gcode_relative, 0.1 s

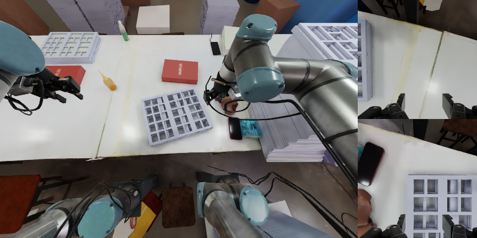R 437 -195 989, -1 0 -100, -24 97 0, 59. L 441 428 1046, -1 0 -100, -23 97 1, 60. Camera 167 7 1436, 38 -5 -92, -6 -100 3

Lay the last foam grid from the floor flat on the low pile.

T1 G91 G1 X-0.8 Y-3.8 Z3.0 A0.0 B0.0 C0.0 S59.5
T2 G91 G1 X0.0 Y0.0 Z0.0 A0.0 B0.0 C0.0 S59.9
